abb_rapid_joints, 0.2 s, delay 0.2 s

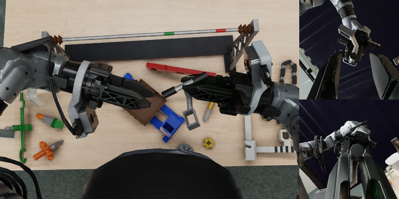R joints -22 -33 2 -9 67 41 65, 225 -38 322, 10 95 28, 77 11 -63, 10. L joints -62 68 -52 0 83 -52 58, 208 28 304, -24 -97 -10, 54 -5 -84, 36. Camera 109 20 821, 18 0 -98, 2 -100 0
T_ROB_R: MoveAbsJ [-22.2,-32.5,1.5,-9.5,67.3,40.8,65.5], vmax, fine, tool0;
T_ROB_R: g_MoveTo 10.3;
T_ROB_L: MoveAbsJ [-62.1,67.9,-52.3,-0.5,82.7,-51.5,58.2], vmax, fine, tool0;
T_ROB_L: g_MoveTo 35.8;

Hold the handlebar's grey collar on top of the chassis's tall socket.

T_ROB_R: g_MoveTo 0.0;
T_ROB_L: MoveAbsJ [-62.4,68.0,-51.6,-0.2,81.9,-51.2,58.1], vmax, fine, tool0;
T_ROB_L: g_MoveTo 36.8;
